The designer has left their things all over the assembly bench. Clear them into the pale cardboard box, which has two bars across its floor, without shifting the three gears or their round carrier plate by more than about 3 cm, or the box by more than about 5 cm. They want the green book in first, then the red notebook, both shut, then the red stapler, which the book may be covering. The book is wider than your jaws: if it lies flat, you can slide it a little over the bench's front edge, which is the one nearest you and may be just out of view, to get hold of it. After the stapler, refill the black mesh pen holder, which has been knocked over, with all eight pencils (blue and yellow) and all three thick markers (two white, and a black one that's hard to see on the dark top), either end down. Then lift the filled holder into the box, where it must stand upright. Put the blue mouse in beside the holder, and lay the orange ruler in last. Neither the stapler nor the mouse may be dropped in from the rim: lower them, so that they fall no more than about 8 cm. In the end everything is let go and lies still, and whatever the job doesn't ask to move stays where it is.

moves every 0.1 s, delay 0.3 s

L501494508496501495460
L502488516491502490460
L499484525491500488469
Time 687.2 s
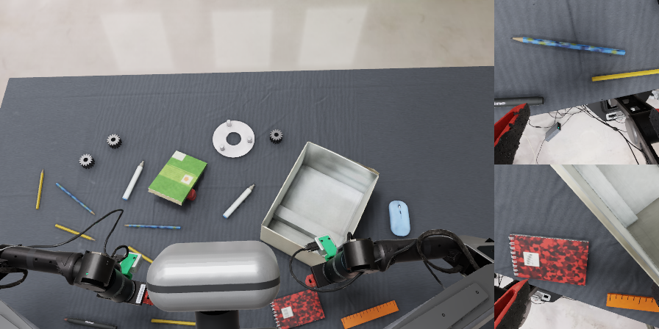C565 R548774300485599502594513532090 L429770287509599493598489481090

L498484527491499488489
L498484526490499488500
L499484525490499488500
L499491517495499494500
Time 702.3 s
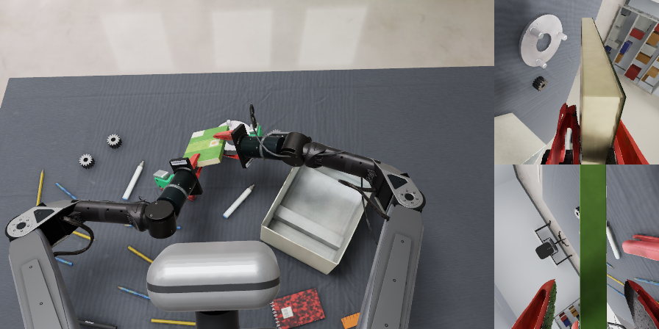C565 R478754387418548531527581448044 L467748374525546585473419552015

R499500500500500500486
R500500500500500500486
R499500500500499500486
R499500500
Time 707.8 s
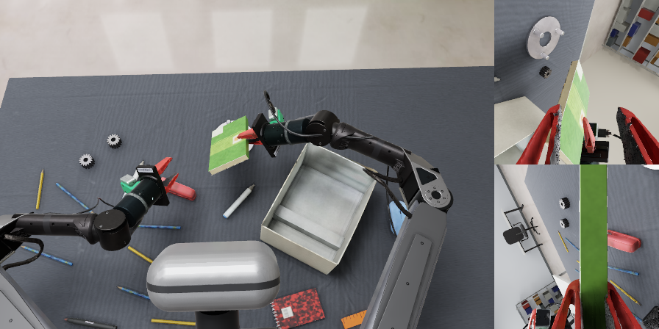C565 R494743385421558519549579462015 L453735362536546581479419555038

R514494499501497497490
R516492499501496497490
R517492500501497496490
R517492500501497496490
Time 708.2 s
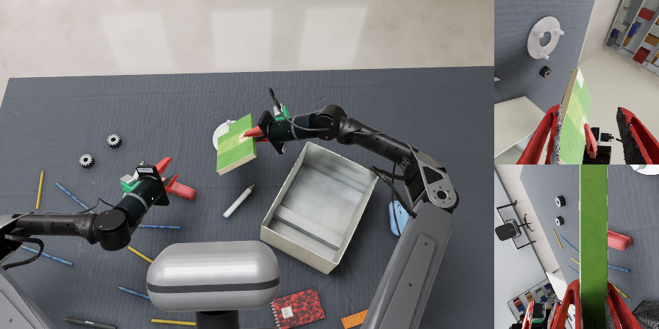C565 R498741385422560517553578466015 L453735362536546581479419555038

R516492499501497496490
R517492499500497497490
R516493499501497497490
R513495500500498497490
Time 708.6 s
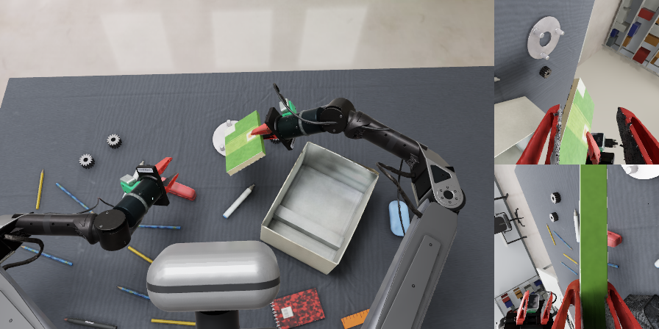C565 R503737385424563514558576471015 L453735362536546581479419555038

R512495499500498497490
R511495498500497498490
R512494498501497498490
R513495500500498498490
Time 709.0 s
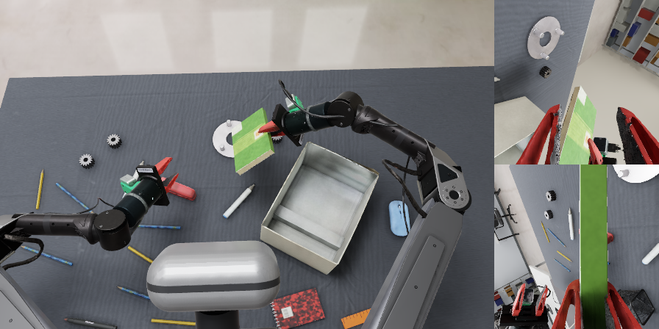C565 R508735385426566512562574474015 L453735362536546581479419555038

R512496499500498498490
R510496499500499498490
R509496498500499498490
R509497499500498498490
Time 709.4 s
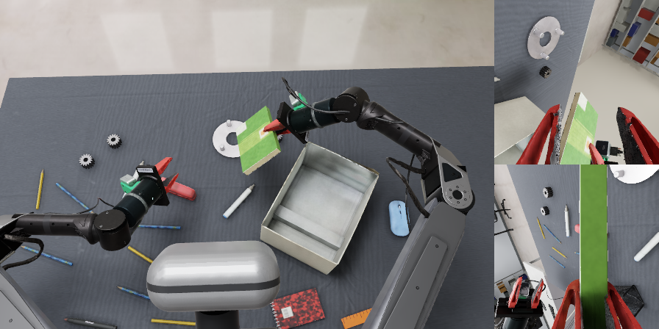C565 R511733385427568510565573478015 L453735362536546581479419555038

R509497499
R508498499500499498490
R507498498
R507498499
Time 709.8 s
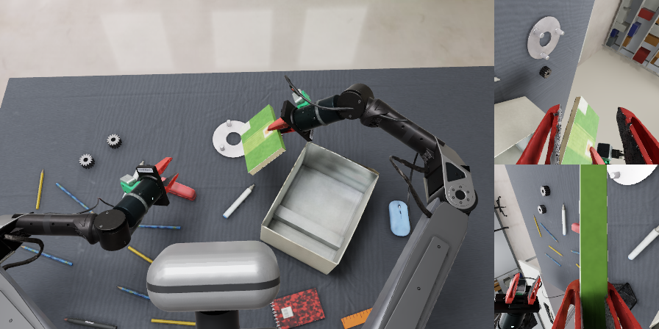C565 R514731384428569509567572480015 L453735362536546581479419555038

R507499499500499498490
R506498498
R506498499
R506499499500499499490
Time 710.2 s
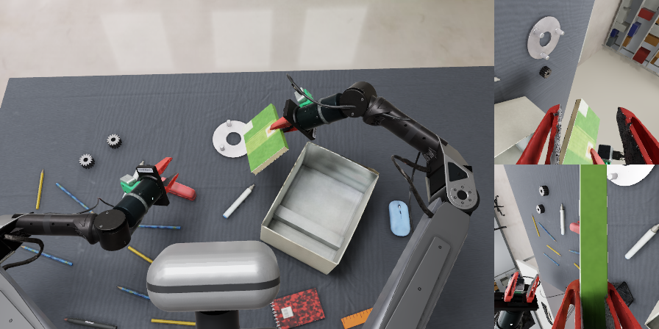C565 R515730384429570509568571481015 L453735362536546581479419555038

R506500498
R505499498499499499490
R506499498
R505499499
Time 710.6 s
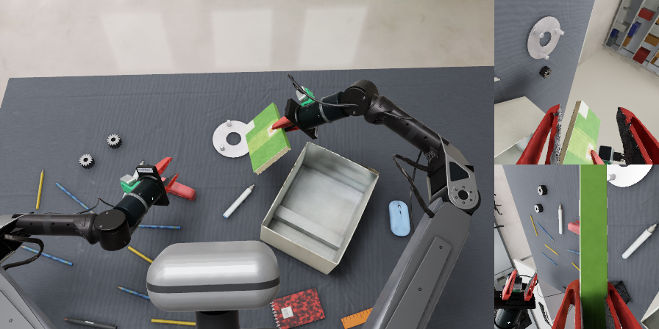C565 R516730384430571508569571482015 L453735362536546581479419555038

R505499499500499499490
R505499499
R505498498
R505499498499499499490
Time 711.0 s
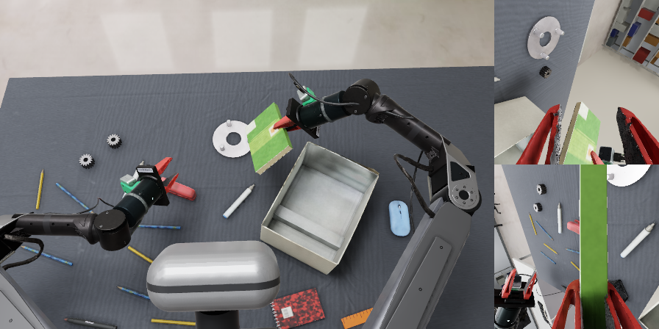C565 R517729384430571508569570483015 L453735362536546581479419555038

R506499498
R504500499
R503500498
R503500498
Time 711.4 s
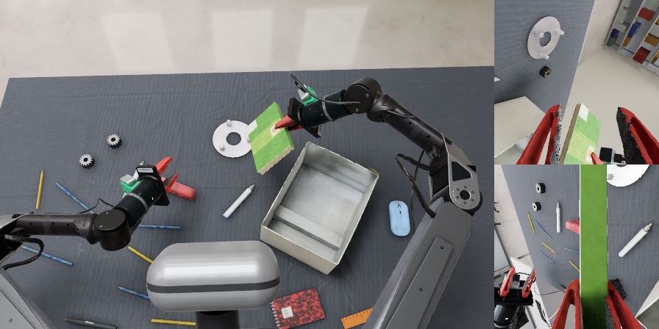C565 R518729384430571507570570484015 L453735362536546581479419555038

R503500498
R503500498
R502500499
hold
R501501498500499500490
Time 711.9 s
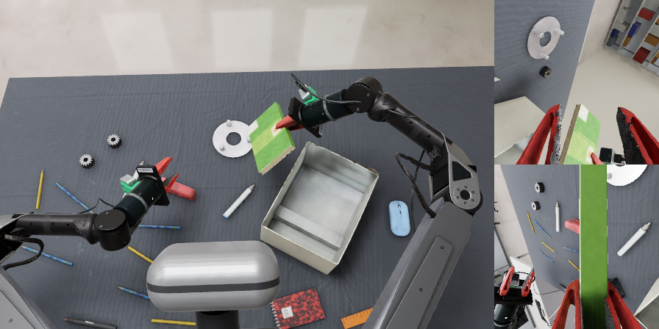C565 R519729384431572507570569484015 L453735362536546581479419555038

R504505494501496499490
R507509488501492499490
R510514482501489500490
R513519476501486501490
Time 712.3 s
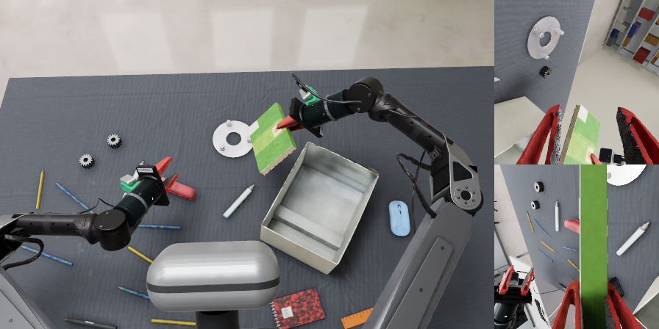C565 R519729384431572506571569485015 L453735362536546581479419555038

R516521471502484501490
R518521467502483502490
R519520464502481504490
R520519463503480505490
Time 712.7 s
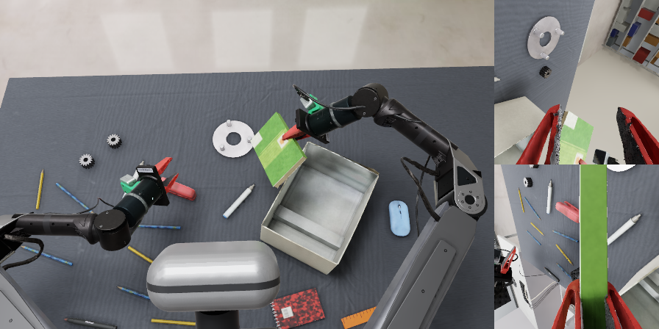C565 R524733377430571497571570501015 L453735362536546581479419555038

R520518462503480506490
R519515461503481508490
R518513461503482509490
R518511463503483509490
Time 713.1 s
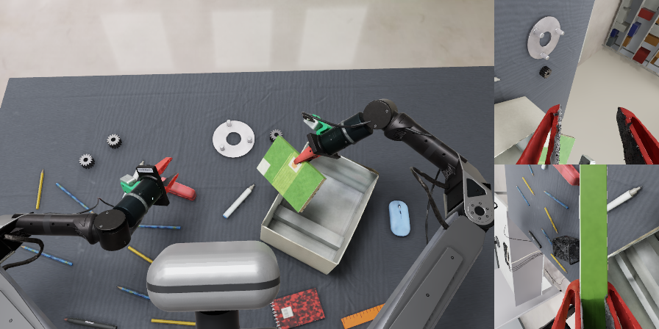C565 R531740364429568481563573525015 L453735362536546581479419555038

R516508467502485509490
R513506471502487509490
R511505475502489508490
R508504480501492506490
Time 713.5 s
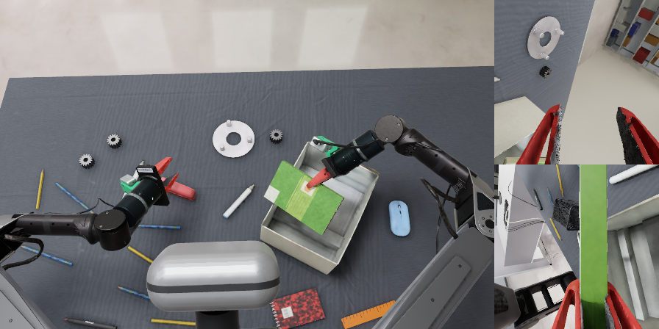C565 R538744350428560467544578545015 L453735362536546581479419555038

R505502487500495503490
R502501493
R500501495
R499501496
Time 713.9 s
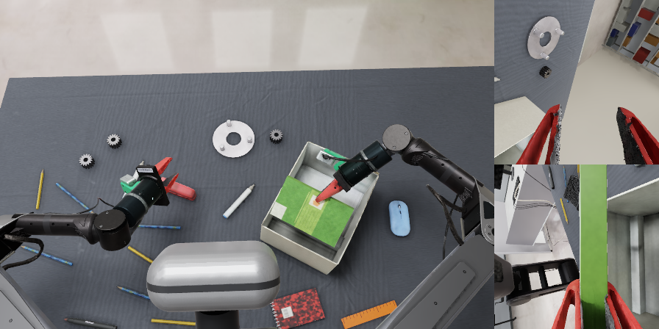C565 R543745343427555459530579553015 L453735362536546581479419555038

R499501496
R499501497
R499501497
R499501497
R499501498
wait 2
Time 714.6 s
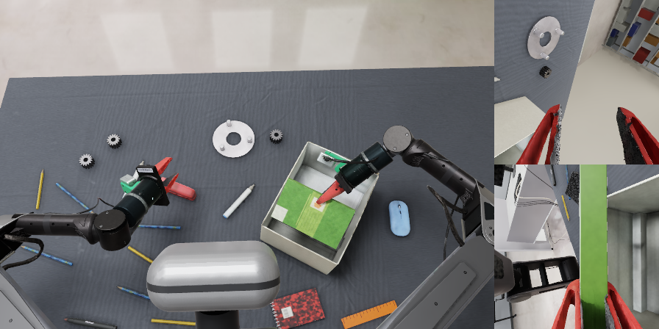C565 R543745342427554458529580553015 L453735362536546581479419555038

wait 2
R501506499
R503511498
R503511499
R502512500
R501514501
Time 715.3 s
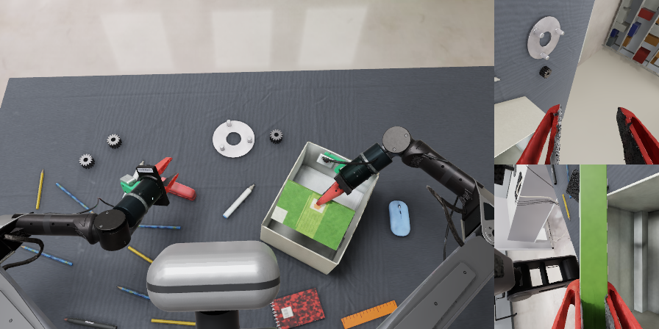C565 R543746341427554457528580553015 L453735362536546581479419555038

R501517501
R500517501
R500517501
R499517502
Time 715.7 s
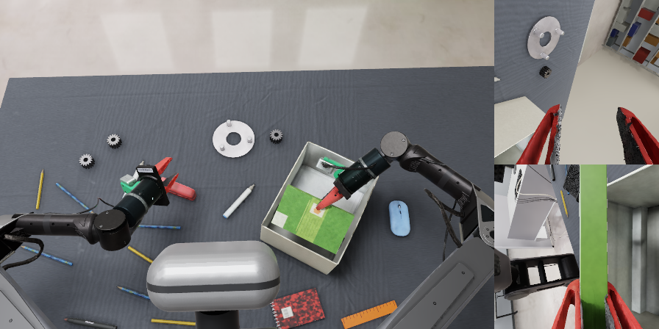C565 R543751339428554456528580553015 L453735362536546581479419555038

R499515502
R498515501
R498516501
R499517501
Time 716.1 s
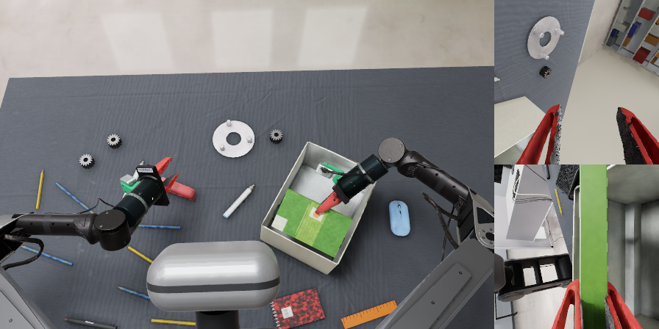C565 R543757339428554457528580552015 L453735362536546581479419555039

R499517501
R499517501
R498517501
R498515501
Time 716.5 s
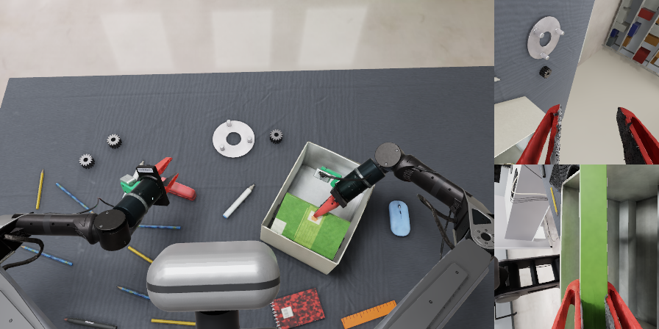C565 R543762338428554457528580552015 L453735362536546581479419555039

R498515501
R499516501
R499517501
R499517501
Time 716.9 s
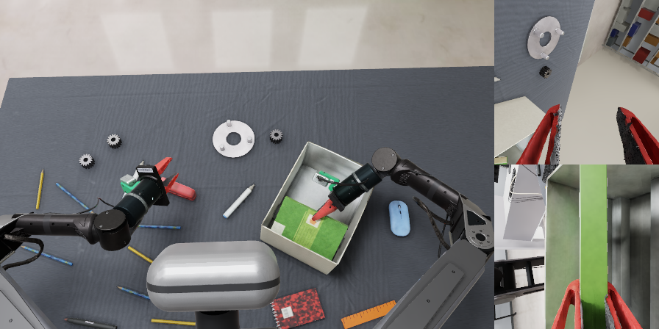C565 R543768338427553457528580552015 L453735362536546581479419555039

R498517501
R498518500
R499516500
R498515499
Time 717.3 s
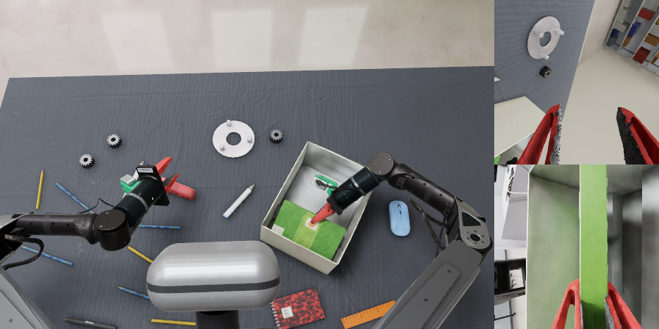C565 R543774338427553457528580552015 L453735362536546581479419555039

R497515498
R497511499
R498507499
R498506499
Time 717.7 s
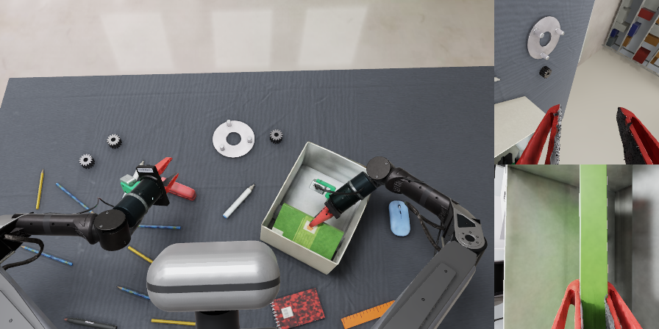C565 R542779337427554457528580552015 L453735362536546581479419555039

R499505500500500500532
R499503500500500500532
R499502500500500500526
R500502500500500500507
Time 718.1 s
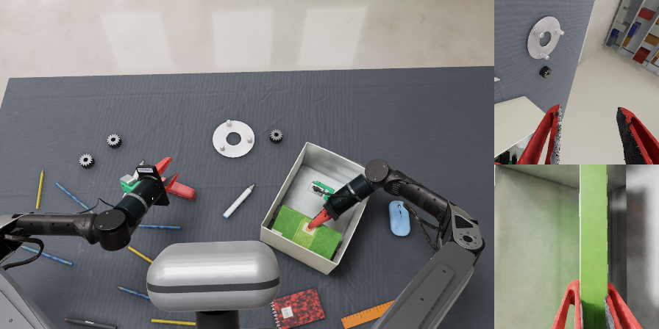C565 R542781337427554458528580552018 L453735362536546581479419555039

R500502500
R500503500
R499503501506499496510
R499503503511499493510
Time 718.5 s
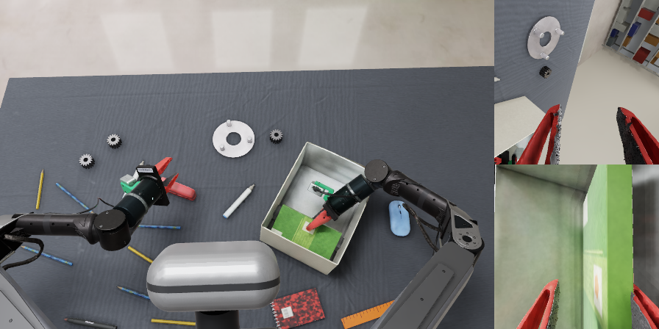C565 R541781337427553458528581552046 L453735362536546581479419555039

R502504504512500493506
R508507507511501494500
R510508506509501495500
R510503506505501498500
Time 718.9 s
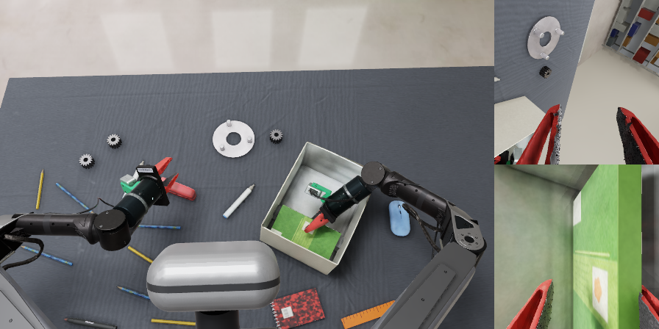C565 R541783337430561461532574559055 L453735362536546581479419555039

R509499507
R512477507
R514455506
R507451487507495499535
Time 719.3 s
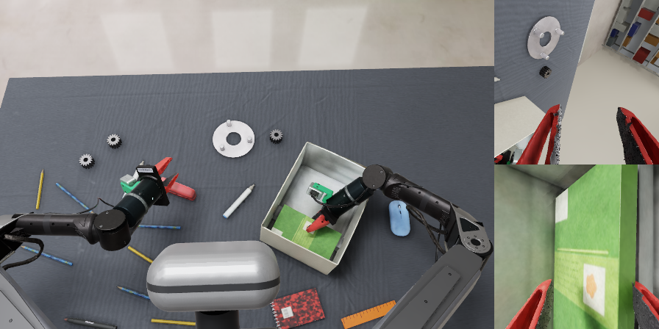C565 R543786339433567468535567566056 L453735362536546581479419555039

R500461468513490498535
R495467454515487498522
R495466455515487498505
R494465457515487498500
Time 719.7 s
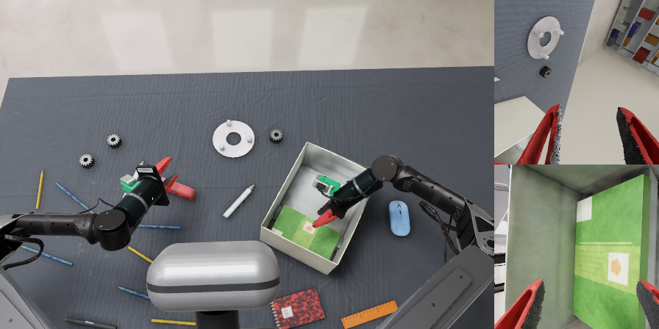C565 R545772336435569468532563571077 L453735362536546581479419555039

R493466457516487499500
R493466457516487499500
R493466457516487499500
R497479475510492499500
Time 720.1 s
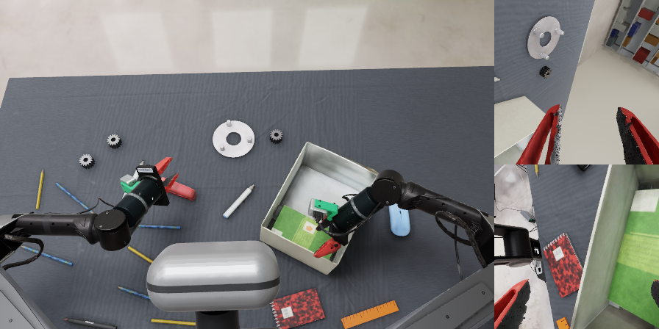C565 R542759318443576470517547587089 L453735362536546581479419555039

R500492492504498500500
R502499502
R502500502
hold
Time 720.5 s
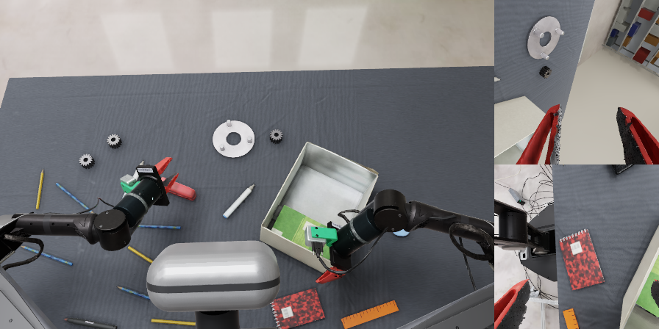C565 R540749305447581474503533594089 L453735362536546581479419555039

hold
hold
hold
hold
hold
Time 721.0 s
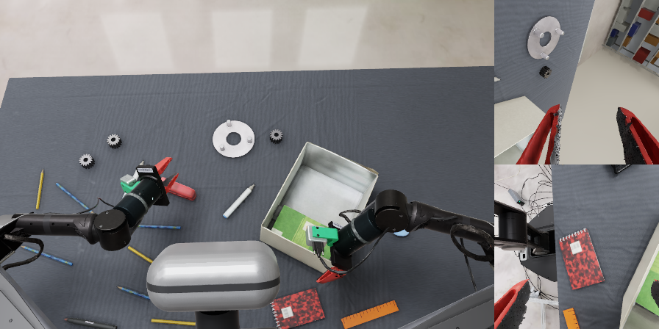C565 R540749305447581474504533594089 L453735362536546581479419555039

R499504499501499500500
R498515495504497501500
R497528488507494503500
R496538479509491505500
R495541472510490506500
R494538465510489507500
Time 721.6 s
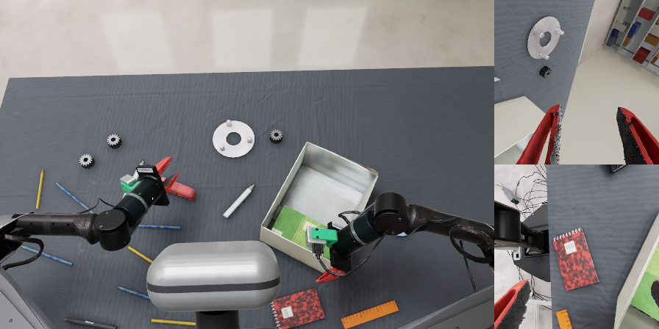C565 R540753305447581478502527596089 L453735362536546581479419555039

R493531462510488507500
R493523463509489507500
R493515469507491506500
R496508479504495504500
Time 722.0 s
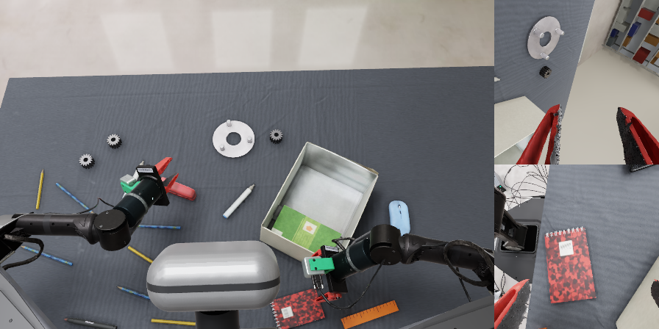C565 R538768296442580483485510598089 L453735362536546581479419555039

R497503489501498502500
R499501496
hold
hold
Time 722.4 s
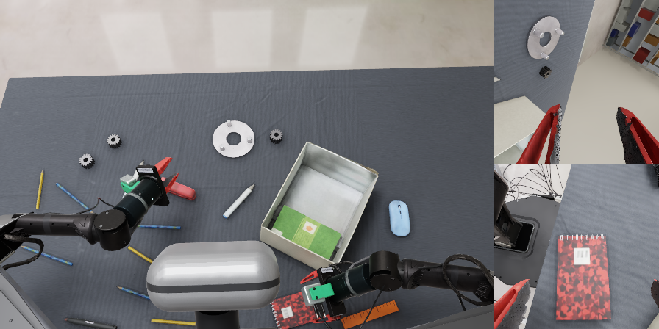C565 R536773286439577484475500597089 L453735362536546581479419555039

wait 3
R499515501
R499544501
R500554499
R499532495
R498509497
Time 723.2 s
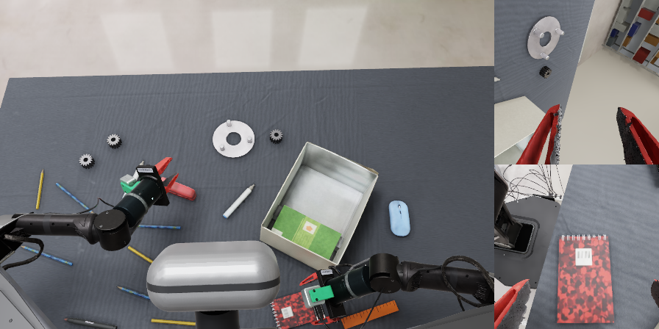C565 R536777286438577485474499597089 L453735362536546581479419555039

hold
hold
hold
hold
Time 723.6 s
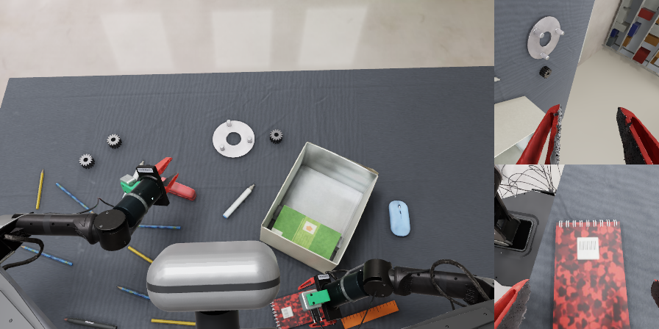C565 R536788285438577483474500597089 L453735362536546581479419555039

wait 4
R499506501
R498512501
R497516500
R497516499
R497516499
R498515499
R497515499500499500500
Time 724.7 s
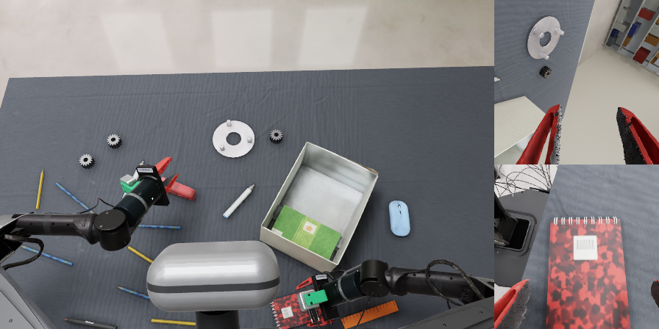C565 R535792286438577484474500597089 L453735362536546581479419555039

R498512499
R498512499
R500514500
R500513499
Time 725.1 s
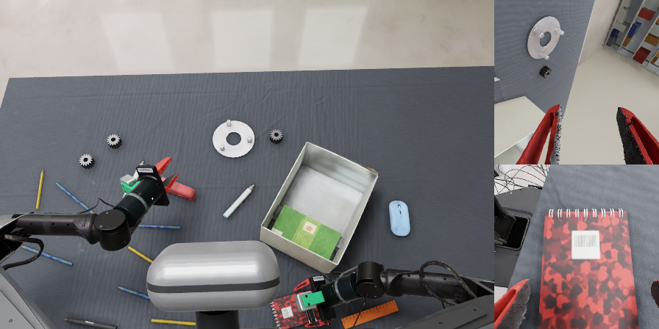C565 R534798286438577484474499596089 L453735362536546581479419555039

R500509499
R500506499
R500504499500500500460
R501503499500500499460
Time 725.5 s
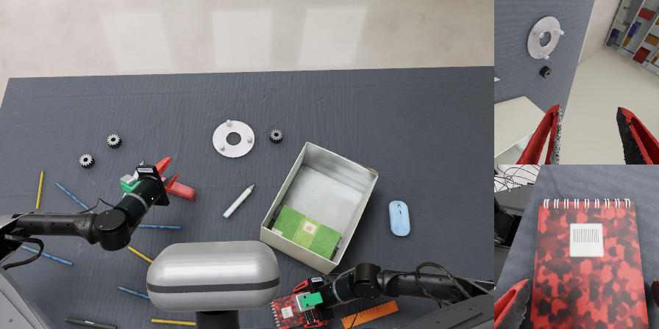C565 R534802286438577483473499596089 L453735362536546581479419555039

R502503501500500499460
R502503501500499499460
R502478500500499499460
R502454501
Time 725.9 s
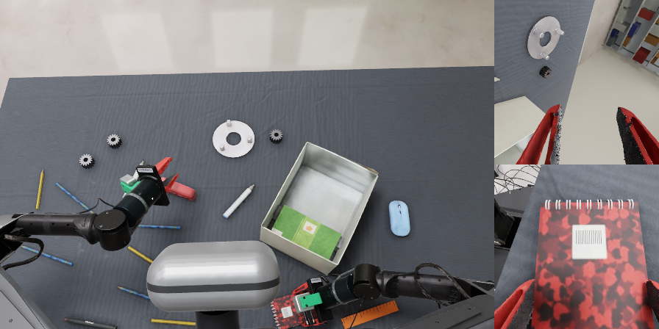C565 R534803285438576483474500597080 L453735362536546581479419555039

R501438501504507499490
R503438502507515497490
R504439499508516497490
R503438500508516497490
